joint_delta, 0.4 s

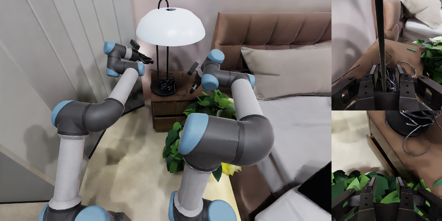R joints -196 -77 88 -114 -73 -73, 663 -231 545, 29 22 -93, 83 -54 13, 35. L joints -191 -42 44 -138 -134 34, 881 39 624, 37 -78 -51, -90 -43 0, 32. Camera -105 -23 1187, 68 -3 -73, -4 -100 0

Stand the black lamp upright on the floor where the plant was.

R619646458172356824501 L500500500500500500501
